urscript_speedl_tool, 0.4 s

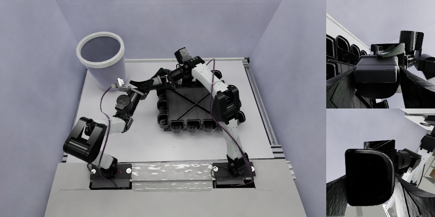R -41 727 556, -86 48 -18, 38 35 -86, 61. L -74 720 553, 35 -13 93, 31 -92 -24, 63. Camera 960, 0 87 49, 100 1 0

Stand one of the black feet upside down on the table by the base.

speedl(in_tool([0.034, 0.019, -0.032, -0.04, 0.06, -0.09]), a=5) # right
rq_move(0) # right
speedl(in_tool([0.022, -0.024, -0.036, 0.09, -0.03, 0.08]), a=5) # left
rq_move(190) # left
